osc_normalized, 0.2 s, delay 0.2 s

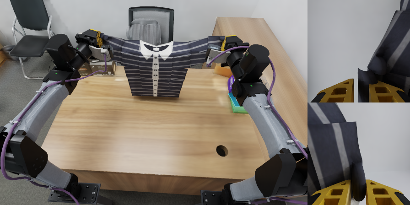R 503 -273 446, 98 17 10, -10 0 99, 11. L 507 230 450, 94 -34 8, 9 1 -100, 11. Camera -72 -22 818, 58 3 -81, 6 -100 0

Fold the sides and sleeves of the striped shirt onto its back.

[0.000, 0.000, 0.000, 0.000, 0.000, 0.000, 1.00, 0.000, 0.000, 0.000, 0.000, 0.000, 0.000, 1.00]
